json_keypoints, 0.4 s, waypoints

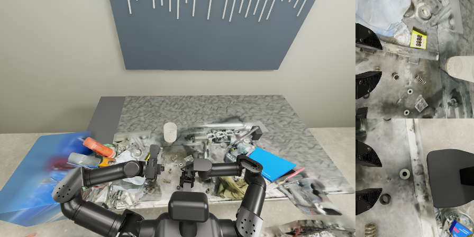R 311 -33 67, 0 0 -100, 12 99 0, 40. L 363 159 230, 45 -6 -89, -9 -100 2, 40. Camera -96 62 1199, 67 -3 -74, -1 -100 3
{"right": {"points": [311.6, -32.6, 187.1, 307.6, -62.3, 67.1, 314.5, -3.1, 67.0]}, "left": {"points": [308.6, 165.9, 336.8, 360.1, 128.6, 230.7, 365.5, 188.5, 229.3]}}

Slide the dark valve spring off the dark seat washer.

{"right": {"points": [290.8, -176.8, 195.3, 290.5, -207.8, 75.4, 291.2, -146.8, 75.2]}, "left": {"points": [308.4, 165.9, 336.6, 360.0, 128.3, 230.5, 365.4, 188.8, 229.1]}}
